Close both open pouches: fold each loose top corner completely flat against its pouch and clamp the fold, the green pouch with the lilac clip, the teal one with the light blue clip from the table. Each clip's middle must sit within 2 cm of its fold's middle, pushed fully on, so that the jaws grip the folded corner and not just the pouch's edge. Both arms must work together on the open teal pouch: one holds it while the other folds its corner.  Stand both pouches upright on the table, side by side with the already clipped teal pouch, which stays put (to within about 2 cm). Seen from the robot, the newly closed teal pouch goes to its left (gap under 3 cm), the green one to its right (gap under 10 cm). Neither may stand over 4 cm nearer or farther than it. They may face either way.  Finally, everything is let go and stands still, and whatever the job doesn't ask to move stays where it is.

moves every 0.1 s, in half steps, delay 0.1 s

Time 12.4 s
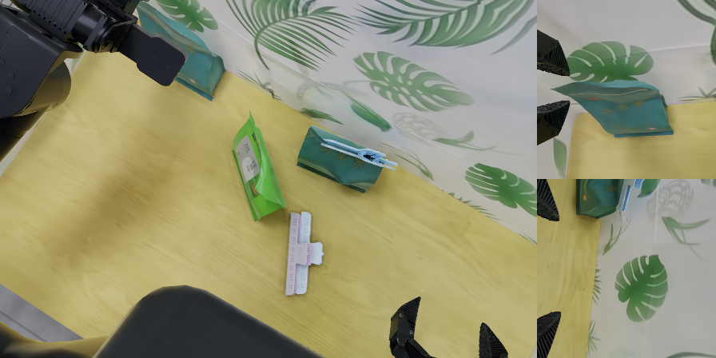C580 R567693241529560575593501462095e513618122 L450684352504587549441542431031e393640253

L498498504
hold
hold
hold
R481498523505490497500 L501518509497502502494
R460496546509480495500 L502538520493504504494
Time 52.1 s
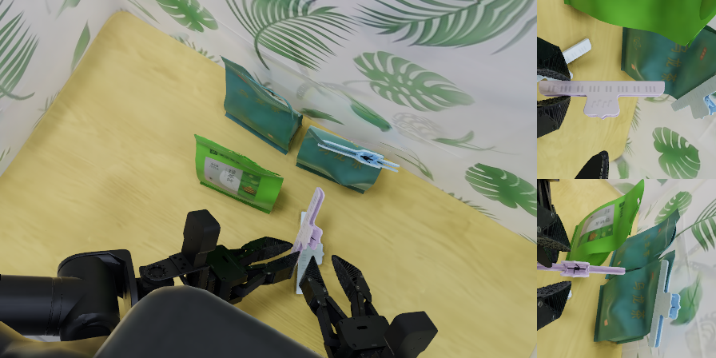C580 R521704256473553580591542503036e531630128 L513722257580553527556446437019e390638242

R500514488
R499508491
R499506494
R499506494
R499506494
R499506494
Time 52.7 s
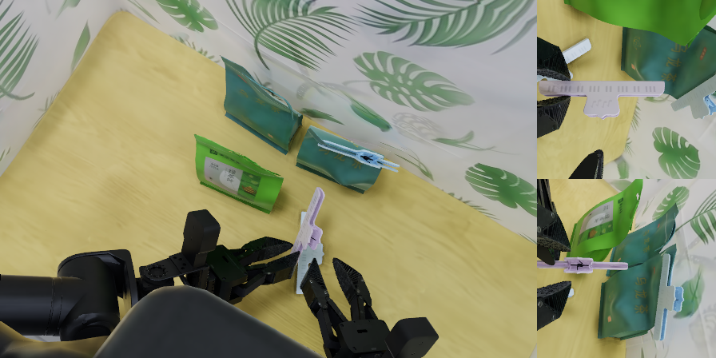C580 R521705255473554580590543501036e529630128 L513722257580553527556446437019e390638242

R500504496
hold
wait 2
R490514519504504502500
R483528535507506505500
R482520533506504506500
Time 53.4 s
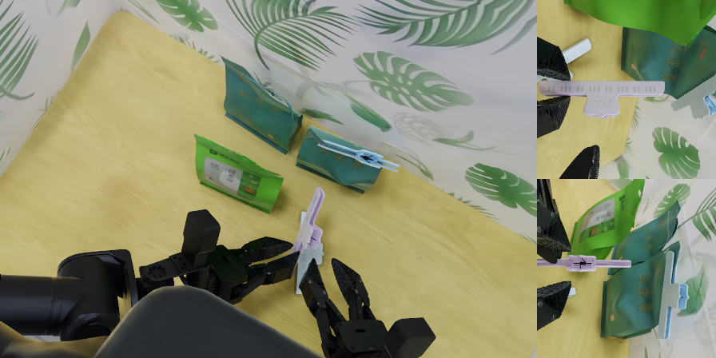C580 R519709257474552582589545500036e529631129 L513722257580553527556446437019e390638242

R488514532e516522523
R492510535e525522523
R492512530
R498504520502500499481
R499498510502500499481
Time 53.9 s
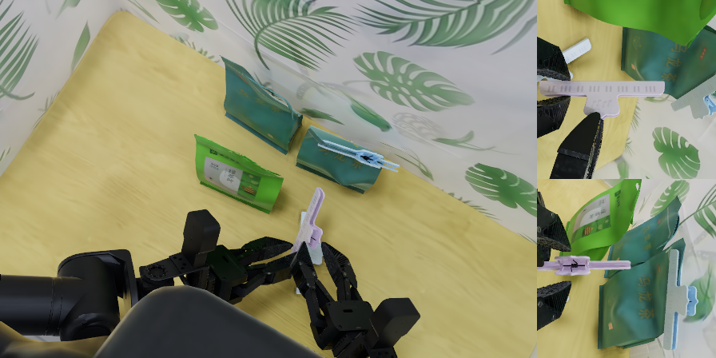C580 R517712262474551582589546500032e529636134 L513722257580553527556446437019e390638242

R500496507502500499485
R500498504502500499494
R500498504502500499495
R500498504502500499495
R500498504502500499505
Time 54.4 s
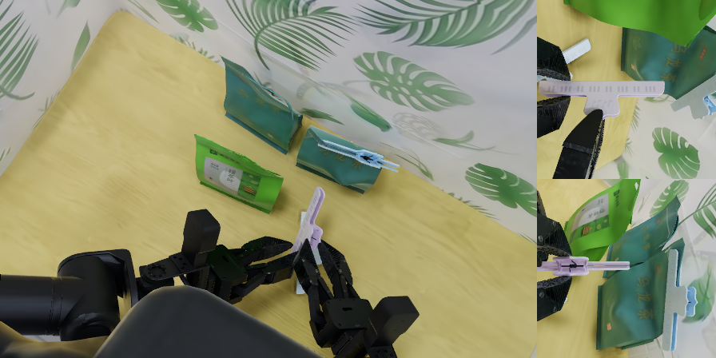C580 R517712263474551582589546500023e529636134 L513722258580553527556446437020e390638242

hold
hold
R501498502500500500490 L501500497500500500514
L501500497500500500511
L501500497500500500509
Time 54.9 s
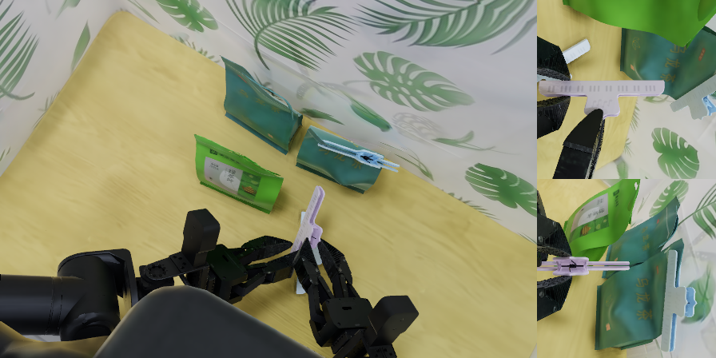C580 R517712263474550582589545500019e529636135 L513722257580553527556446437026e390638242

R500498500500500500482
R500498500500500500483
R499500498500500500488
R499502498500500500489
R499502498500500500489
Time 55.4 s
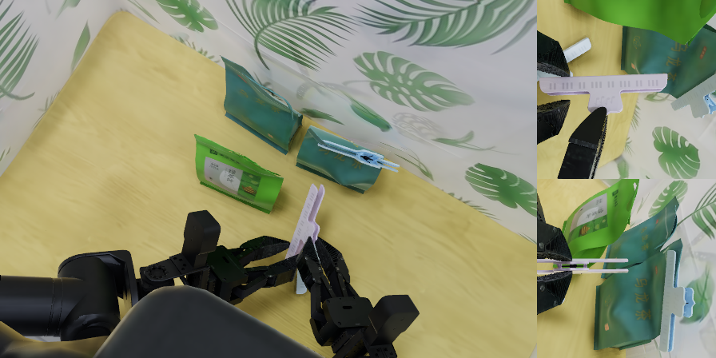C580 R517712263474550583589545500012e530636135 L513722257580553527556446437029e390638242

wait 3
L492496498
L486492496
Re520500498 L484492496
Re524500498 L486492496
L487492498
R502498503 L487492498
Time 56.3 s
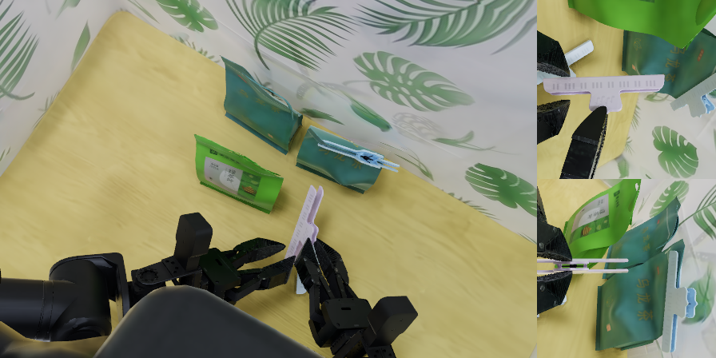C580 R517712263474550582589545500012e532636134 L510720256580553527556446437029e388636242

L489492497
L495496499
L497498499
hold
hold
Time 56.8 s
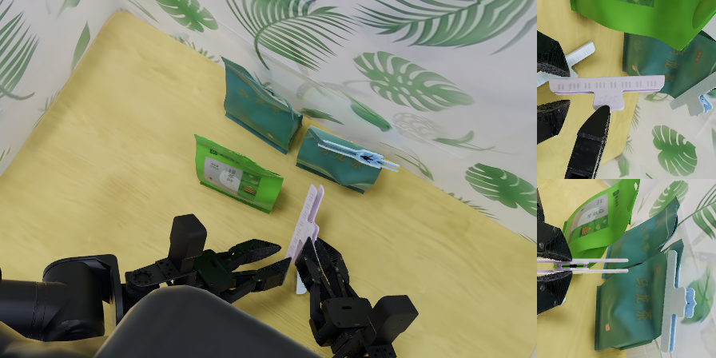C580 R517712263474550582589545500012e533636135 L509720256580553527557446437029e387635242

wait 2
R496486509502490487490 L497508495490494510500
R490472519503480473490 L496518489481488523500
R487450530503476468490 L494518485477486525500
R487442533501476469490 L491518489477486525500
R488432539503476473490 L490524490480486525500
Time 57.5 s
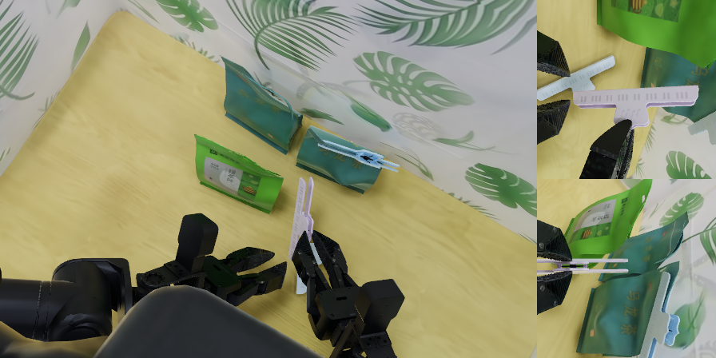C580 R515706267473556578595527514012e539638137 L505725252566571524572450452029e388636241

R488428544501476474490 L494524490483486523500
R494446534502484483490 L499516491490490515500
R490444538504484486490 L505516493490492515500
R485450534497480483490 L503526489487488521500
R486444540501482486490 L508518493490490515500
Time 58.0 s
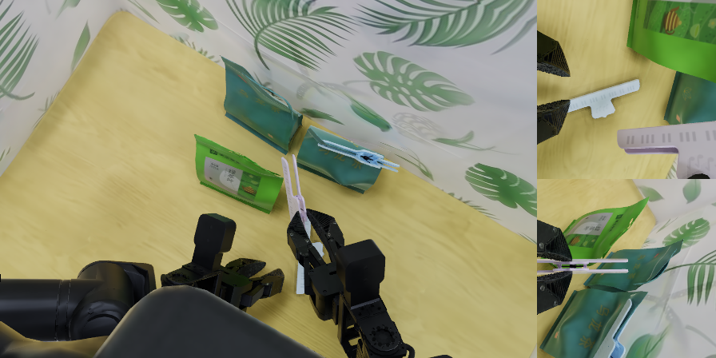C580 R512695273470563572595513528012e547642146 L503731249550584521584459465029e392640239

R483442547502478487490 L515518489489490518500
R473446546496470486490 L518526487485486527500
R486450543503480489490 L527512494490490515500e551528473
R485456541504478491490 L536506498493488516500e562528471
R476474530494470490490 L535510489490484527500
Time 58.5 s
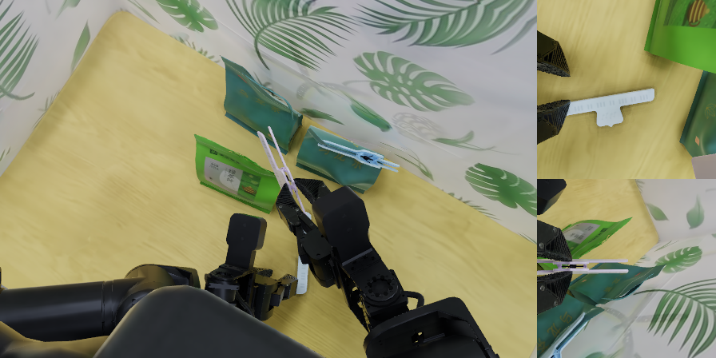C580 R507684281462568562587504549012e556648169 L505737247528594517595475479029e406647233

R486474531499480491490 L542500489492490514500
R492478530500480493490 L538496499495490512500
R486492515496474493490 L529502497496486521500
R494490522498478492490 L542494497496488516500
R493498516497474490490 L523498500500494507500e538510517
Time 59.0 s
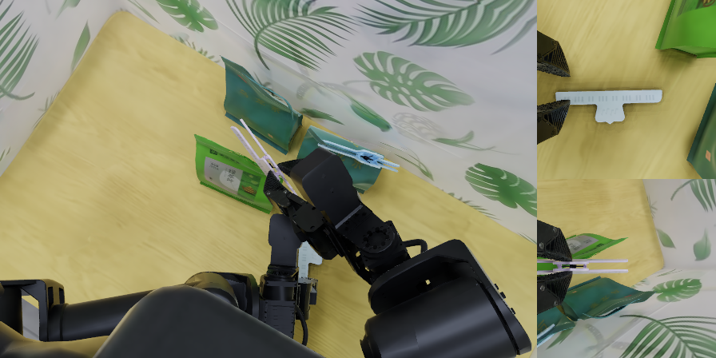C580 R502680286454573551575501566012e565646187 L514736244511599513599491491029e421652229

R489502513495468491490 L509500504e507506528
R499500514499478494490
R504502514499478494490
R493508504496470493490
R501506509498478492490
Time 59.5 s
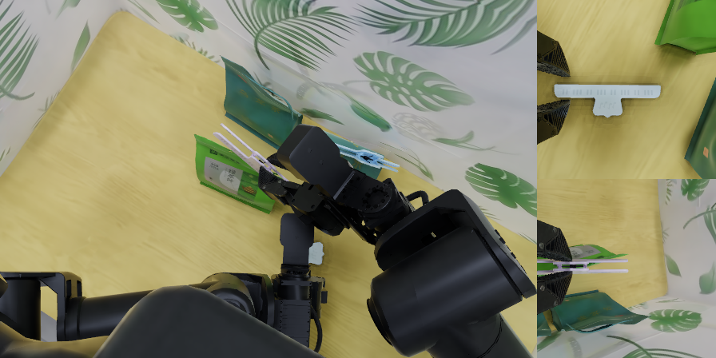C580 R499681288446576536556500583012e575638200 L515736245510599514599491492029e424653232

R502506508499476494490 Le500502523
R498510504497468495490e535452544 Le499502526
R506512506499478494490
R509504508500492496490
R503502501
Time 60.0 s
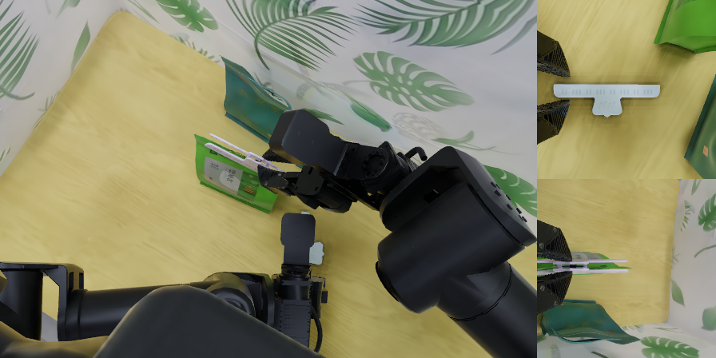C580 R498683289444579525540500592012e581631208 L515736245510598514599491492029e424653234

hold
hold
hold
hold
hold
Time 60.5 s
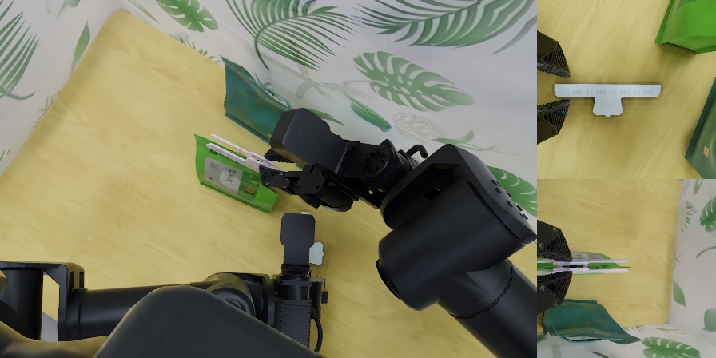C580 R499683289444579525540500592012e581630208 L515736245510599514599491492029e424653234

hold
L502506499
L502510499
L504512500
L507512500
L507512500e508502518
L507512500e508502521
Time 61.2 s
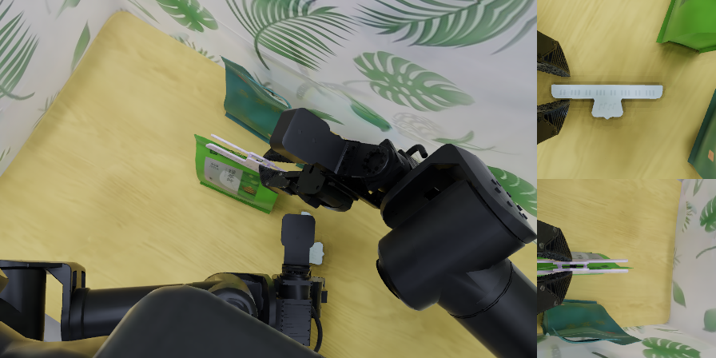C580 R499683289444579525540500592012e581630208 L515740244510599513599491493029e425654235

L505512504
L504512502
L503514501
L505514501
L505514501
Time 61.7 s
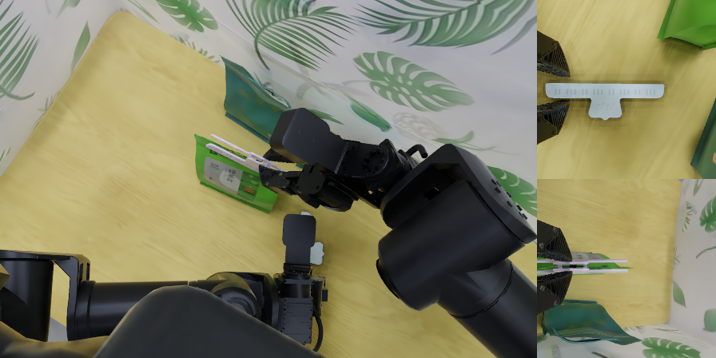C580 R499683289444579525540500592012e581630208 L516743245510599514599491492029e427654238

L505512501e508502518
L503508501e506502522
L503506505
L504506502
L503506501
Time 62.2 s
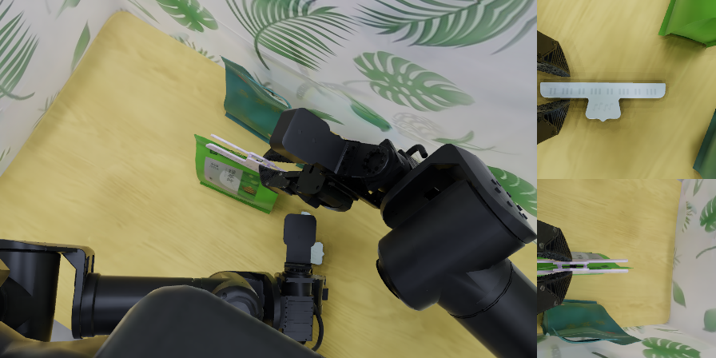C580 R499683289444579525540500592012e581630208 L516746246510599514599491492029e428654240

L504506500
L504506500
L500500500
L500500500
hold
